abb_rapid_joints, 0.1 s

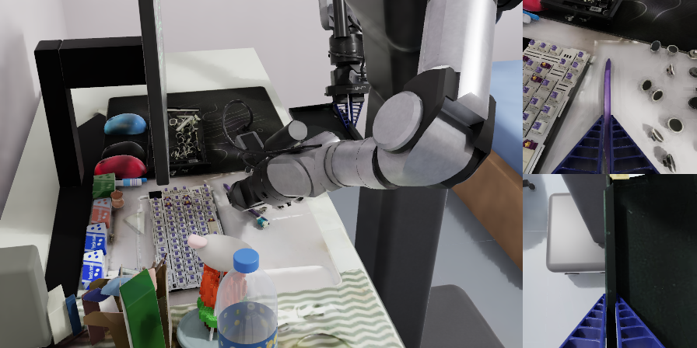R joints 14 -92 72 -113 -22 -7 -119, -38 -309 -3, 1 51 -86, 100 0 1, 12. L joints -30 49 -69 -102 47 16 101, 288 8 13, 27 -73 -63, -94 -34 0, 9. Camera 444 1051 688, -16 -85 -50, -98 18 0
T_ROB_R: MoveAbsJ [13.7,-91.7,71.5,-113.0,-22.5,-7.5,-118.8], vmax, fine, tool0;
T_ROB_R: g_MoveTo 11.7;
T_ROB_L: MoveAbsJ [-30.0,49.5,-68.6,-102.1,46.8,16.0,101.1], vmax, fine, tool0;
T_ROB_L: g_MoveTo 8.6;

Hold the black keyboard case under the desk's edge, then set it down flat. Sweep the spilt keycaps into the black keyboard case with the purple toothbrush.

T_ROB_R: MoveAbsJ [9.0,-87.4,75.4,-108.4,-20.9,-7.0,-116.8], vmax, fine, tool0;
T_ROB_R: g_MoveTo 0.0;
T_ROB_L: g_MoveTo 0.0;
